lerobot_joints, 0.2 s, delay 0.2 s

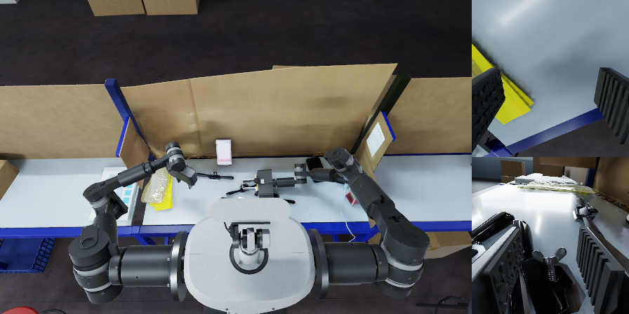R joints -29 91 -43 -36 46 -58 32, 497 -16 38, 2 99 -12, 100 -1 7, 35. L joints 27 67 -20 -101 -66 102 -41, 457 273 139, 0 0 -100, -50 -86 0, 60. Camera -171 21 1281, 56 1 -83, -1 -100 -2
{"right_j1.pos": -29.4, "right_j2.pos": 90.6, "right_j3.pos": -43.4, "right_j4.pos": -36.2, "right_j5.pos": 46.2, "right_j6.pos": -57.8, "right_j7.pos": 31.6, "right_grip.pos": 44, "left_j1.pos": 27.4, "left_j2.pos": 67.3, "left_j3.pos": -20.2, "left_j4.pos": -100.7, "left_j5.pos": -66.2, "left_j6.pos": 102.5, "left_j7.pos": -40.7, "left_grip.pos": 75}

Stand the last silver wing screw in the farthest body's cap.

{"right_j1.pos": -28.5, "right_j2.pos": 89.0, "right_j3.pos": -43.6, "right_j4.pos": -38.4, "right_j5.pos": 46.4, "right_j6.pos": -57.9, "right_j7.pos": 30.8, "right_grip.pos": 42, "left_j1.pos": 27.4, "left_j2.pos": 67.3, "left_j3.pos": -20.2, "left_j4.pos": -100.7, "left_j5.pos": -66.2, "left_j6.pos": 102.5, "left_j7.pos": -40.7, "left_grip.pos": 75}
